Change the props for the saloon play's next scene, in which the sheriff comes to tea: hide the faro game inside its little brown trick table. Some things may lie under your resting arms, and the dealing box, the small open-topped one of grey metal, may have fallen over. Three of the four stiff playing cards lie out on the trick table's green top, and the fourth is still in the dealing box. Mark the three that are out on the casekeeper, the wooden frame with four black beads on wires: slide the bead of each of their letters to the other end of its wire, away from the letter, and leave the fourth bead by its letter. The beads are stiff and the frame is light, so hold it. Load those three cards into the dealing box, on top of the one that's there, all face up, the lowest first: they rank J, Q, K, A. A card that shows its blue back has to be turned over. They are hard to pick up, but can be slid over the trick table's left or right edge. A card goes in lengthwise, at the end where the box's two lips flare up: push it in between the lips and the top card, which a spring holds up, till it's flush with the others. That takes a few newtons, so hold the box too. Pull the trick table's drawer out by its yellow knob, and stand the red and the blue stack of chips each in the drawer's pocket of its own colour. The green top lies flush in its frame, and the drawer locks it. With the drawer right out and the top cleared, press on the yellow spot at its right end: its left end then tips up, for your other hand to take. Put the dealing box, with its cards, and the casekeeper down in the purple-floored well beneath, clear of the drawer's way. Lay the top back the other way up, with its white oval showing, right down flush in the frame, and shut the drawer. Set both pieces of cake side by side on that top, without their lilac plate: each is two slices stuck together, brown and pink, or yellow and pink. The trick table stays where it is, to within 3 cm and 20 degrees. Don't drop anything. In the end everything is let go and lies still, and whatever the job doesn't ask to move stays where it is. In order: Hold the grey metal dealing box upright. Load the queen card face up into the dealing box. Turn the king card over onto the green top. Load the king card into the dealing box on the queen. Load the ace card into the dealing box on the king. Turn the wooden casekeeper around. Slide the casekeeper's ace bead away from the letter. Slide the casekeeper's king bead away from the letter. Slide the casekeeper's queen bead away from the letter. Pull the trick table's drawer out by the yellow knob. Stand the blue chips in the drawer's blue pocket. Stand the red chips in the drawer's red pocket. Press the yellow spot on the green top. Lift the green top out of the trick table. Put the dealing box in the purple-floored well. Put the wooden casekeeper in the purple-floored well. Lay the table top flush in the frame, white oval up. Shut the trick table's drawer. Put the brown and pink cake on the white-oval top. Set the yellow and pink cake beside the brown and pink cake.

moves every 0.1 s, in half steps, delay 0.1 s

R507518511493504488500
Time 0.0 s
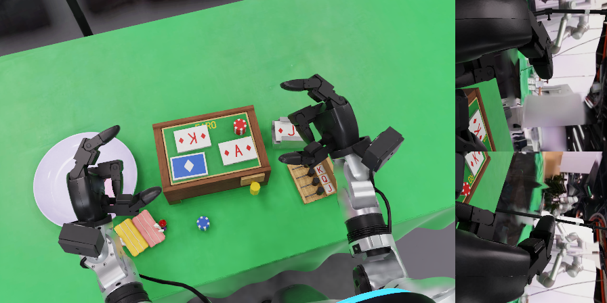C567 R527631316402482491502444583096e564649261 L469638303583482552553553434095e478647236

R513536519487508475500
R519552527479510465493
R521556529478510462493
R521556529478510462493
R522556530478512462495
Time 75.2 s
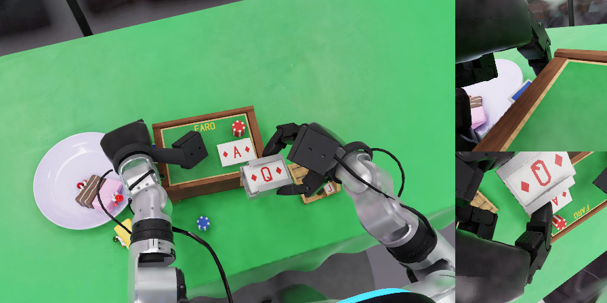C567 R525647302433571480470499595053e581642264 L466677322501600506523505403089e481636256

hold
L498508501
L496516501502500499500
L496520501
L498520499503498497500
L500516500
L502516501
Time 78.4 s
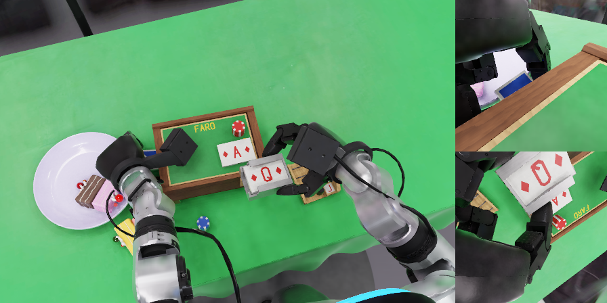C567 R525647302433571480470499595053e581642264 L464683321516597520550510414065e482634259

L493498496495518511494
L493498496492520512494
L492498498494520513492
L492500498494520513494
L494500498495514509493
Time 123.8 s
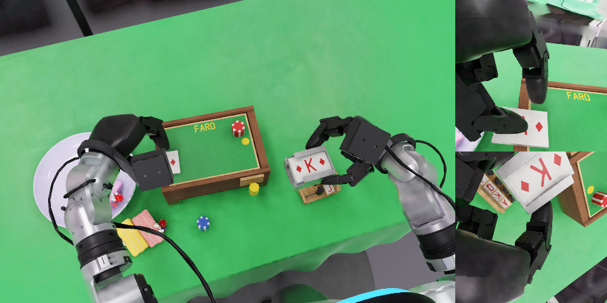C567 R544654308433571480470498595053e588640256 L474657315545589505473519406023e471635251

L487500500488472469515
L487504500488472469519
L487506500488472469516
L495504503493482481513
L495502503493484483517
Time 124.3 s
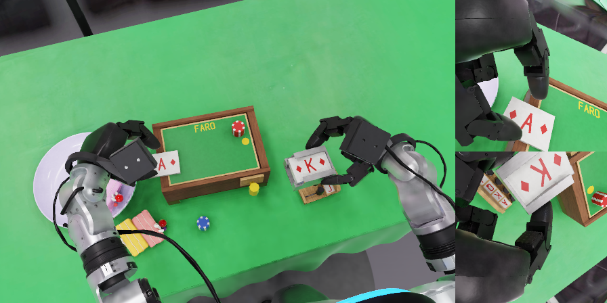C567 R544654308433571480470498595053e588640256 L471659314563577508499512401038e473638250

L496504501493482483515
L496504501493484483512
L494504500493482481516
L494504500492480479515
L496504501491484481512
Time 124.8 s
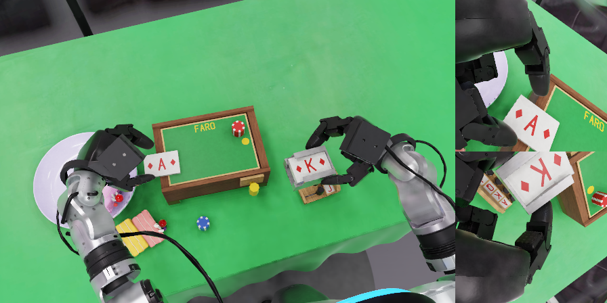C567 R544654308433571480470498595053e588640256 L469661313572568513514504401050e475639249

L499500502497492491509
L503498503498498499507
L505496504501502502506
L505496504501502502505
L505498504501502502505
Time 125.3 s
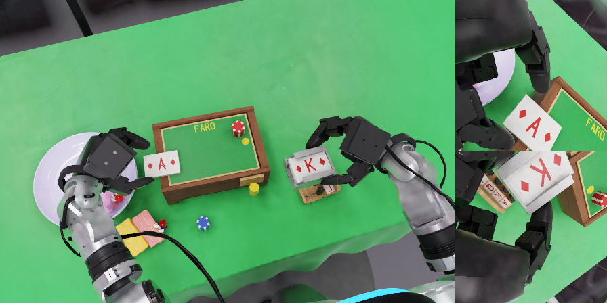C567 R544654308433571480470498595053e588640256 L468662313576563516521500402056e475639249

L505498504501502502505
L503498503
L501496502
hold
hold
hold
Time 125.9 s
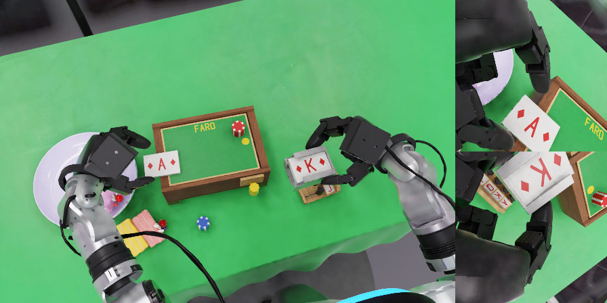C567 R544654308433571480470498595053e588640256 L468661313576563516520501402057e475639249

hold
L502508499500502500500
L502514499499504502500
L503520497
L499514498
L499514498
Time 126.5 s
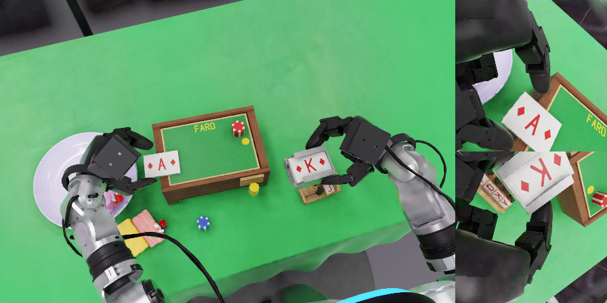C567 R544654308433571480470498595053e588640256 L469663314575564515518501402057e475639249

L497516497498502499500
L496518499
L498514499
L499508498
hold
